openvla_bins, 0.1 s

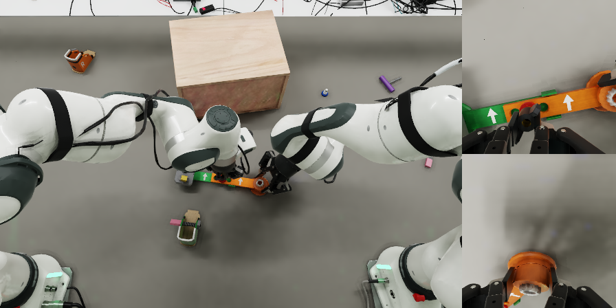R 98 95 1058, -51 51 69, 37 86 -37, 47. L -27 66 1035, -2 41 91, 94 32 -12, 23. Camera 1028, 2 -40 -92

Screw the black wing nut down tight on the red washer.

128 128 128 128 128 128 19 128 128 128 129 115 97 0
